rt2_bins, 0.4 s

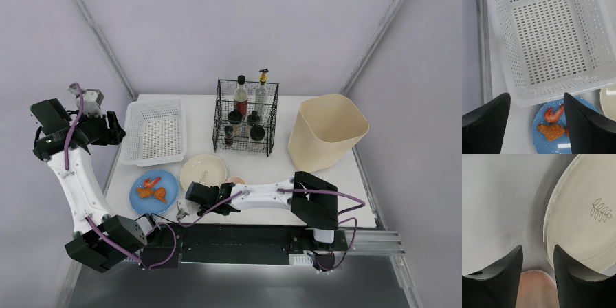R 148 104 41, 30 42 -86, 86 28 43, 31. L 285 412 290, 83 -6 -56, -7 -100 0, 56. Camera -123 10 837, 51 2 -86, 2 -100 -1

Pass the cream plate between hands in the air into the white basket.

0 130 134 114 127 129 129 164 128 128 128 128 128 128 90
